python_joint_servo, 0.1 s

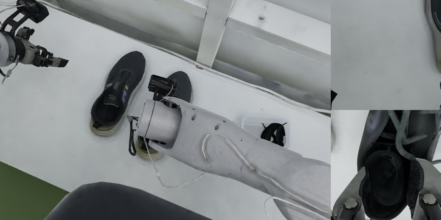R joints 8 -94 -31 -81 70 49 14, 352 106 95, 10 17 -98, 20 -97 -15, 39. L joints 98 -28 -102 -106 21 -2 -61, 406 432 182, 48 -16 -86, -17 -98 9, 111. Camera 195 3 1022, 22 10 -97, 42 -91 0
right.servo_j([0.147, -1.637, -0.546, -1.421, 1.218, 0.863, 0.242])
right.gripper.move(0.039)
left.servo_j([1.702, -0.486, -1.784, -1.857, 0.358, -0.031, -1.072])
left.gripper.move(0.111)

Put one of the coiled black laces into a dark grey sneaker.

right.servo_j([0.140, -1.643, -0.552, -1.418, 1.217, 0.868, 0.228])
right.gripper.move(0.052)
left.gripper.move(0.112)
